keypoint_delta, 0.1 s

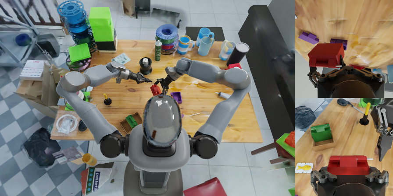R 51 1075 641, -58 79 -19, -32 0 95, 94. L 19 1038 708, 87 49 2, -9 12 99, 0. Camera 1229, -1 88 48, 100 1 0

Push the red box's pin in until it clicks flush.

R500500500487500539513500461 L503500488501500500501500500
